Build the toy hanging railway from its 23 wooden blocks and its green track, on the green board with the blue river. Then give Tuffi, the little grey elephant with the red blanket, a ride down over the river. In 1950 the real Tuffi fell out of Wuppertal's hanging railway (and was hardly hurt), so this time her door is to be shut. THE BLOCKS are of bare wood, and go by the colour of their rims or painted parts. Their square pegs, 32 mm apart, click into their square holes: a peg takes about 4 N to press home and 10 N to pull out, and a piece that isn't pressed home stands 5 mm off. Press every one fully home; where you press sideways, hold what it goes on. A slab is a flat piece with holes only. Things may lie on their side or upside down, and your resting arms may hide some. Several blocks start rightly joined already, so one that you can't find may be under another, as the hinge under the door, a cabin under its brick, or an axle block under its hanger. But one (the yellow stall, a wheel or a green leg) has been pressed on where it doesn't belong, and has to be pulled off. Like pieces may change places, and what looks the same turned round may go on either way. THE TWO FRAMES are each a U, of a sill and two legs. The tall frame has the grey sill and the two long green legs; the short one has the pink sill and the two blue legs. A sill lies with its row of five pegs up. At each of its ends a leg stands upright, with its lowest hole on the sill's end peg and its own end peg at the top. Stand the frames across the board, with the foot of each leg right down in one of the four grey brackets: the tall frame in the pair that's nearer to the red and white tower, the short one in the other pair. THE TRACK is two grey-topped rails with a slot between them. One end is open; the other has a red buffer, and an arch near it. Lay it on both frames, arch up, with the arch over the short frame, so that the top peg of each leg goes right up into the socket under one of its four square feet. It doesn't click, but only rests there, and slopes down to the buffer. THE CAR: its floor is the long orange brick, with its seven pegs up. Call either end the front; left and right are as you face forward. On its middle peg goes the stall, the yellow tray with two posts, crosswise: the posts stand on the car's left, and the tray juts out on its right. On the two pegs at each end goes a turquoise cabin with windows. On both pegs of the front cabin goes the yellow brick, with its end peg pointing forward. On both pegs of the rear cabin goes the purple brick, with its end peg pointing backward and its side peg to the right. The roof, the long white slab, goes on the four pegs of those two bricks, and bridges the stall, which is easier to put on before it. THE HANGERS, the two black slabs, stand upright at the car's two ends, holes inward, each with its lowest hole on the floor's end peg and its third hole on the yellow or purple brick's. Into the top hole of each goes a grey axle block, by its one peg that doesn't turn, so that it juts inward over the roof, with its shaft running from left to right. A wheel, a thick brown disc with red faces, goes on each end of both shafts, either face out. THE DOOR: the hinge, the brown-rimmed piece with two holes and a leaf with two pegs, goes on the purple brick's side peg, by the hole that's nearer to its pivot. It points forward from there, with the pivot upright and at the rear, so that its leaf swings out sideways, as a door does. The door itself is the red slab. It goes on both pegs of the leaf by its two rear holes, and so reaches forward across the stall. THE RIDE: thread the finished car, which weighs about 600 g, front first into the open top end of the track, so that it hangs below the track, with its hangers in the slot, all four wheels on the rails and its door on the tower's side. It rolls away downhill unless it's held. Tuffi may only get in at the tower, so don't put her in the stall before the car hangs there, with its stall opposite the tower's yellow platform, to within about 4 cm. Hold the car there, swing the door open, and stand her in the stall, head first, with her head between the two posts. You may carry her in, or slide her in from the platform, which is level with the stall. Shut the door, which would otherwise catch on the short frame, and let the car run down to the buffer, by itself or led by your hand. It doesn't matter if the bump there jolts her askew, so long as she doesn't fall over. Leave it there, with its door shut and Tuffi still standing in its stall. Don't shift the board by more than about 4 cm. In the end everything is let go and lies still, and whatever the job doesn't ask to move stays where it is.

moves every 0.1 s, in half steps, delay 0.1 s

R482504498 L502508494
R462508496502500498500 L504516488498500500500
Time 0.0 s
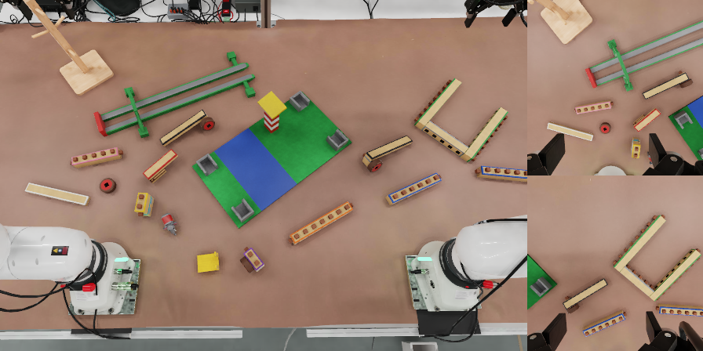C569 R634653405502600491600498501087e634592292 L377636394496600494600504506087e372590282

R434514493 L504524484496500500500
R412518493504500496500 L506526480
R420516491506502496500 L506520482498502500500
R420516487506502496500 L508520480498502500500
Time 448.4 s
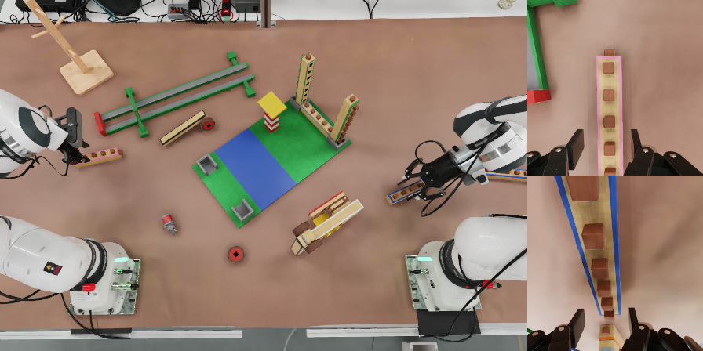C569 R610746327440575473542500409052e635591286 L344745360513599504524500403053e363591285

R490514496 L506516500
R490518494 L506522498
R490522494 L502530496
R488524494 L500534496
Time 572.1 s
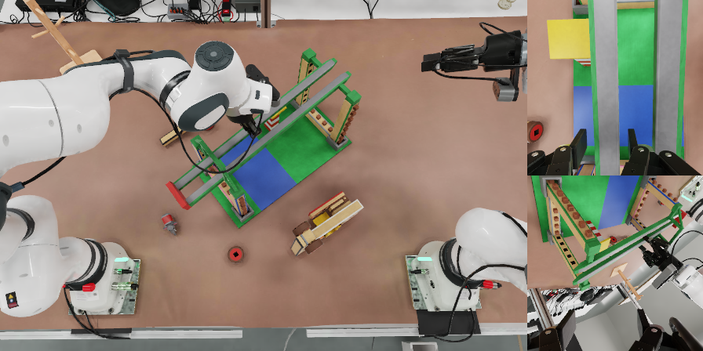C569 R588650376412544518458447427070e617595248 L486703361512599511562501421046e392593282

R480500506520482486500 L498484498
R474502510526476482500 L498478496
R470504514530474480500 L498472496
R468504518532470480500 L496466494
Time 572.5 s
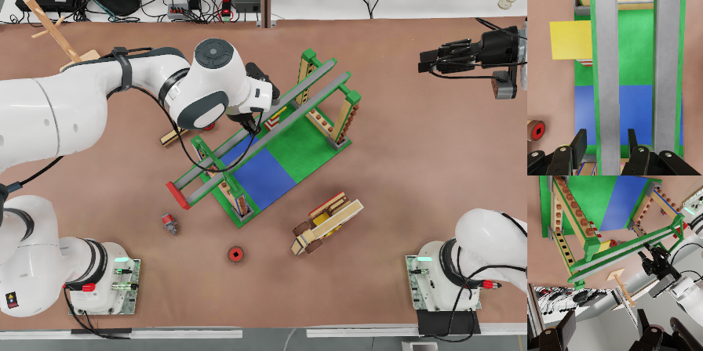C569 R585649375413548515462456419070e617595248 L485701361512599511562501422046e391593282

R468506520532470480500 L496462494
R470506522532470480500 L492442492
R472506522530472482500 L488424492
R478506522524476484500 L490426492
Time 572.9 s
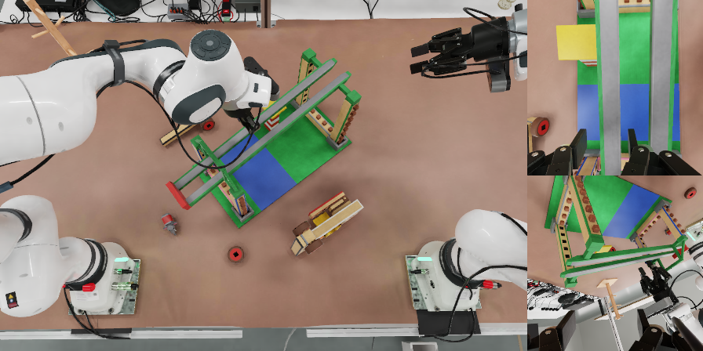C569 R581649376416553509472472408070e618594250 L484695360511599511562501422046e388592281

R476506520526476484500 L472438512494504504500
R474506520528472484500 L454456532488506508500
R478506518522478488500 L458480536488506508500
R476504516522478486500 L453498552486508510500
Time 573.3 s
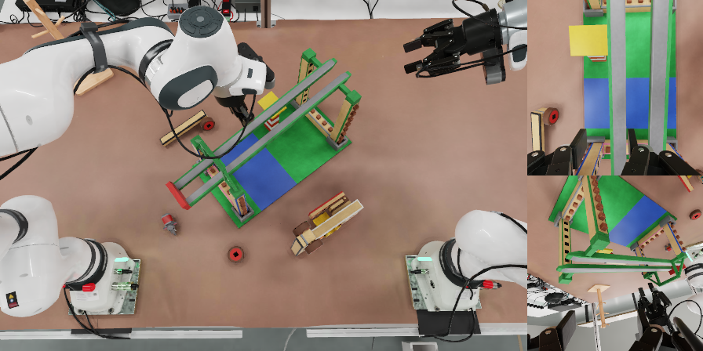C569 R577649377419558505483484403070e619593253 L479685361509599508562501422046e383591280

R476504516524474484500 L453514558482510512500
R480504516520478486500 L472520548482510508500
R476500516522476486500 L473528556480510508500
R472500516524474486500 L473534564478510510500
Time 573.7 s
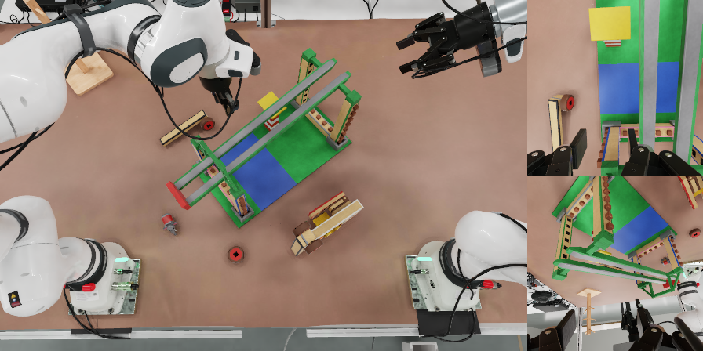C569 R574648377422563501494494400070e620592255 L469683367502600502560500420046e384591282

R478502514520478488500 L481532552482508508500
R474502514520474488500 L479534562482508510500
R472500512522470486500 L475538564480510510500
R476500512518476488500 L483534552482510506500
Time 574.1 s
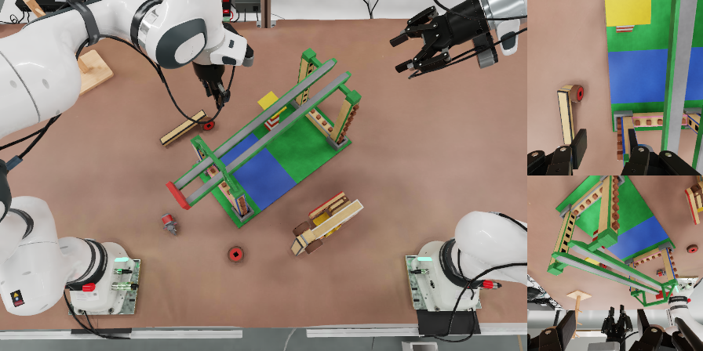C569 R571648377426567497506502400070e620592257 L462686374495600494559498419046e391594286

R472498510518472488500 L479540560480510506500
R472498510520470486500 L475546564478510508500
R476498508516474488500 L485540554482510506500
R472496506516472488500 L483548560480510508500
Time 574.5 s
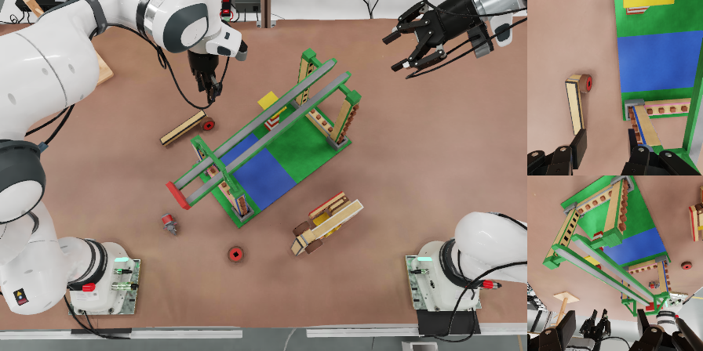C569 R568647377431572494519510402070e621591260 L455690381488598486557496418046e397597292

R470494504516468486500 L481558562478510508500
R476496502514472490500 L489550550482510506500
R472494500514468488500 L487562556482510506500
R470494496514464488500 L487570556480510506500
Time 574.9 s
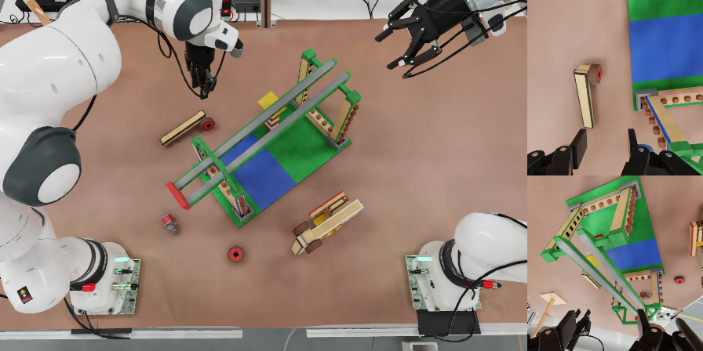C569 R564646378437577491532515406070e621591263 L449695388480596479556493417046e404603299

R474494496510470490500 L496560546482508504500
R470492494510466490500 L494572548480510504500
R468492492512464488500 L494582548480510506500e543586580
R474494494510468490500 L502572540482510502500e533574568
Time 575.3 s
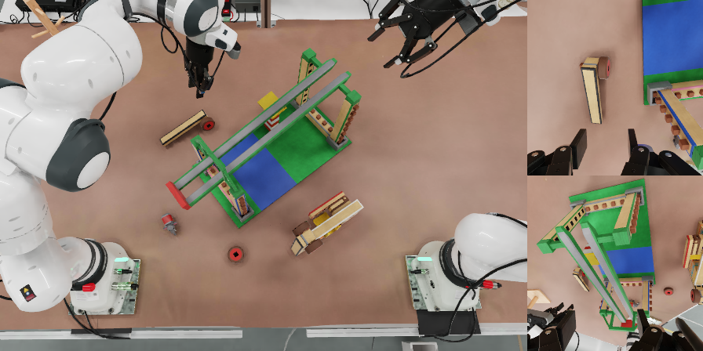C569 R561645377443581487546518413070e622591266 L444702393473592472555491417046e410610307

R468492490510466490500 L504584540482510502500
R466492488510462488500 L500592538482510504500
R472494490508468490500 L504576532484510502500
R468494488508466488500 L502586530484510502500
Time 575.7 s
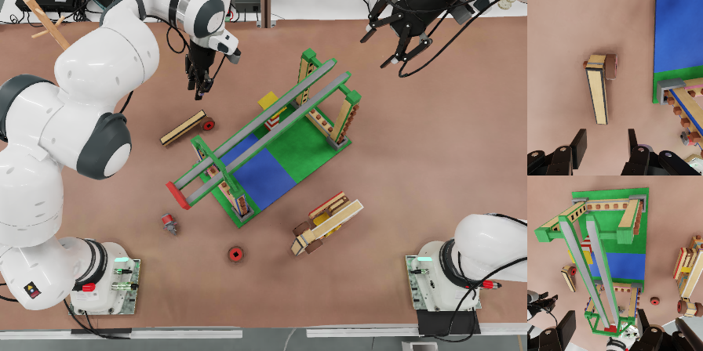C569 R557644375451586484559519422070e622590269 L441712397468588466554488417046e414619315

R466494484510462488500 L500594530482510502500
R470494486508468490500 L502580524484510500500
R464494482508464490500 L496590522484508500500
R464494480508460488500 L494598518484508500500
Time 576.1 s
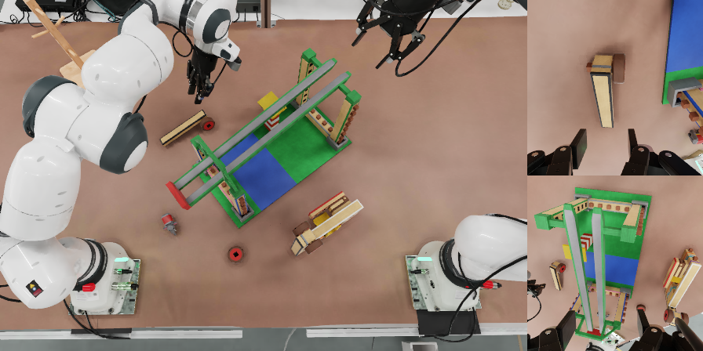C569 R554644374459589482571519432070e622590272 L438721399463584462553485416046e416628321

R470496482508466490500 L498582514486508498500
R464494480508464488500 L496582504488508496500
R460494476508460486500 L494580496490508494500
R454496466510454484500 L492574488494506492500
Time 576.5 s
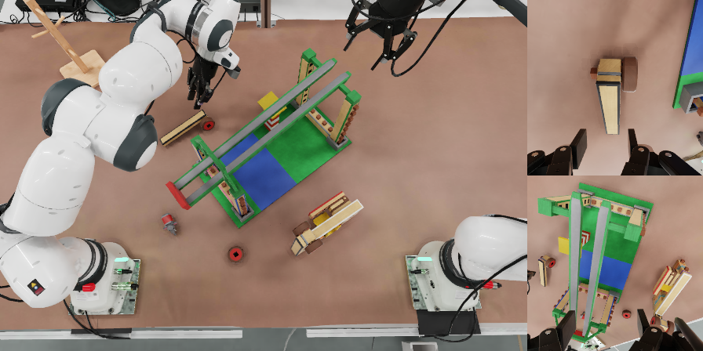C569 R550644371468593480582516445070e622590275 L435731400459581458553484417046e418636325

R444498459510452482500 L492570486496506490500
R438504451510450480500 L492562482496506490500
R435508443510450480500 L494554480496506490500
R433514435508454480500 L500540484496506490500
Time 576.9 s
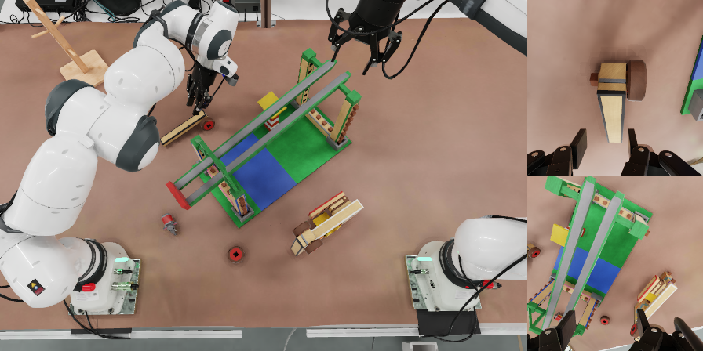C569 R543644366483597481593510464070e621591278 L432738399458580457552483417046e418637326

R433520429508458482500 L506530486496506490500
R443520435506464486500 L508520490498506490500
R447522433506470486500 L510518492498504490500
R447524431506474486500 L508518492498504490500e494490500
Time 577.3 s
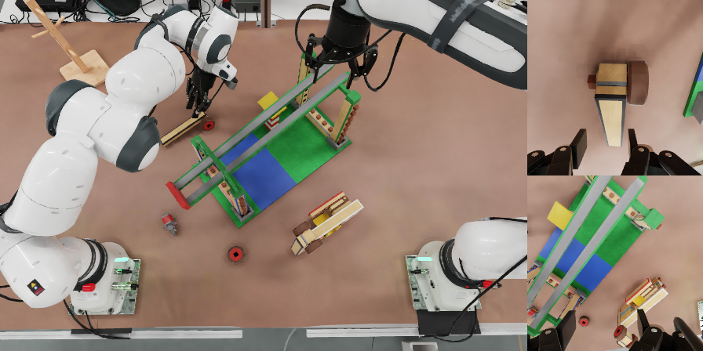C569 R534647356495599484599502483070e619591280 L432741398458580457552483416046e419637326

R445528427508476486500 L508518492498504490500
R441532421508480488500 L506516492496504490500
R439536419508484488500 L502510494498502492500
R441540421510486490500
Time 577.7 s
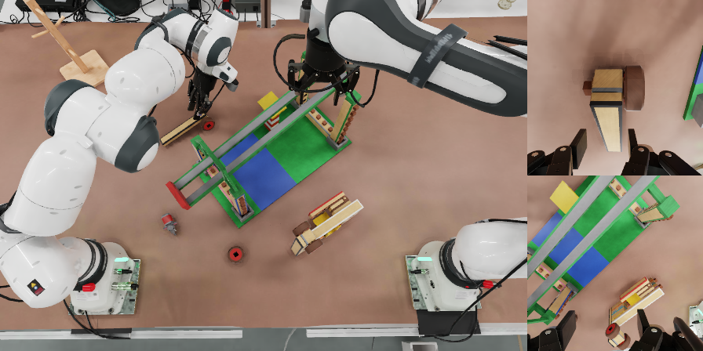C569 R526650346504599488600496495070e618592279 L433742397459581458550481415046e419636325

R441546423510488492500
R443552425508490494500
R445554425508490494500 L504498500
R447558427506492496500 L504500500
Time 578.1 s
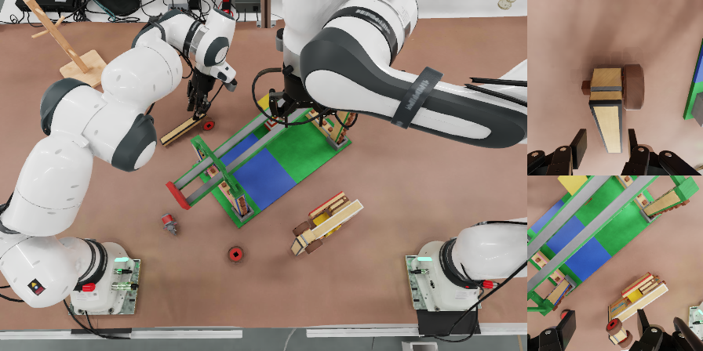C569 R518655335509599492600491500070e616592278 L432742397461582458549480415046e418635325

R445560425506492496500 L504502500
R447560427506494498500
R447564427504494498500
R447566427504494500500
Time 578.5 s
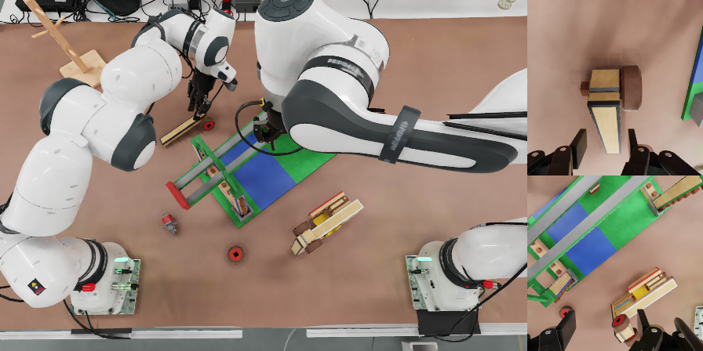C569 R511661325511599496599489503070e615592279 L433742397461582457549479416046e418635325

R449564429502494500500
R449566429502494502500
R449566427502494502500
R451566429
